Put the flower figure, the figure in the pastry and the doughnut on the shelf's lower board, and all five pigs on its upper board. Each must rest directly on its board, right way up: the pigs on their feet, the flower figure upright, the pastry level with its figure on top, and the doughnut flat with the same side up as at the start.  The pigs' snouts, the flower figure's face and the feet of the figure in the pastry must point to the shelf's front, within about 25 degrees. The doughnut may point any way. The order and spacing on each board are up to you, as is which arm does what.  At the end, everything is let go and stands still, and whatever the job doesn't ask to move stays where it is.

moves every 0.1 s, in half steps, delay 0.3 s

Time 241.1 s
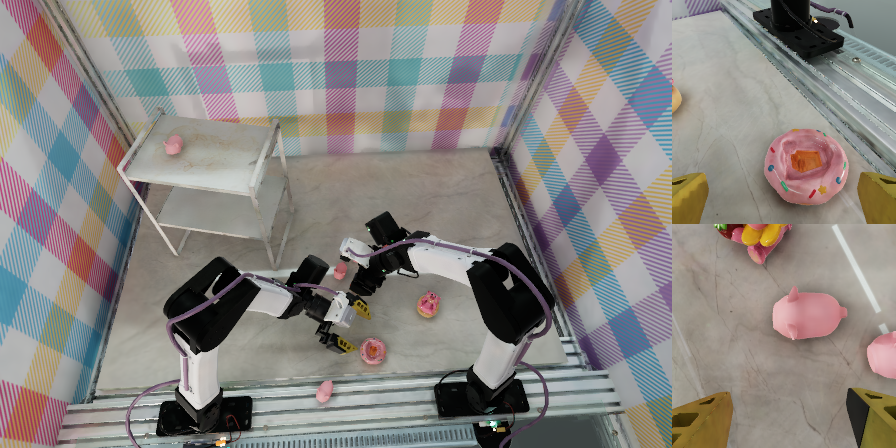C556 R510733363450586515533503594061 L513730323586533461458504409075

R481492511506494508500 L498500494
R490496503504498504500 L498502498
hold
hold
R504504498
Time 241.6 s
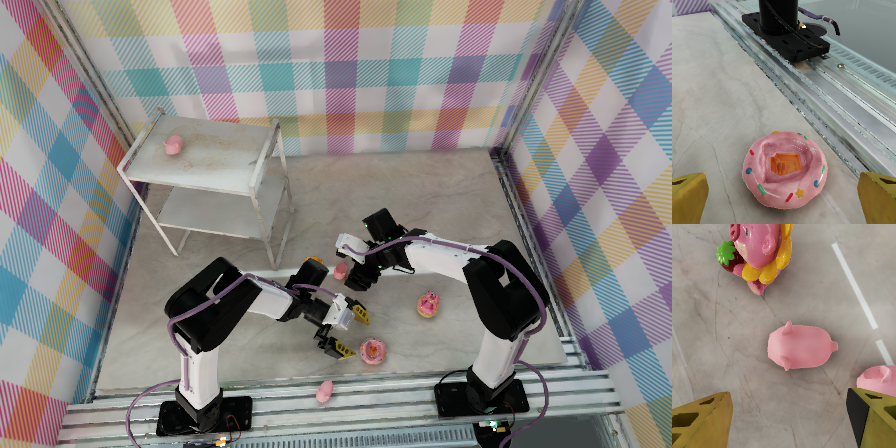C556 R506731366445582516529501596061 L512730320585531458456499410075

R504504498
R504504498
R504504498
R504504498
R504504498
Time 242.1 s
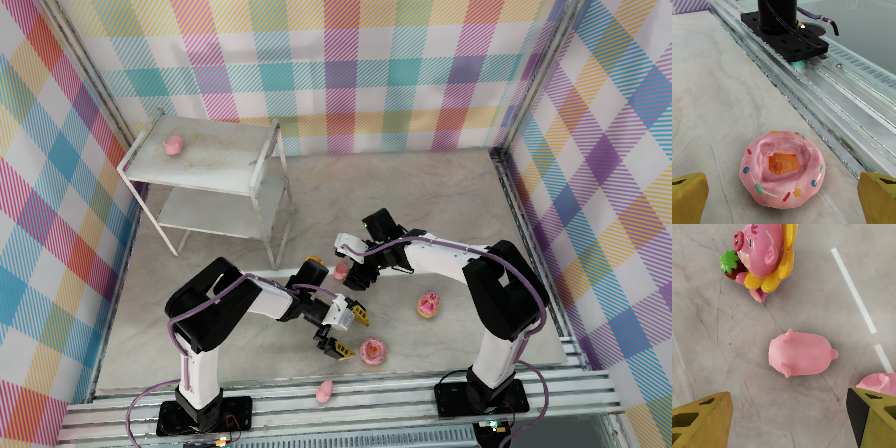C556 R505731366444582516529501596061 L512731320585531458456498410075

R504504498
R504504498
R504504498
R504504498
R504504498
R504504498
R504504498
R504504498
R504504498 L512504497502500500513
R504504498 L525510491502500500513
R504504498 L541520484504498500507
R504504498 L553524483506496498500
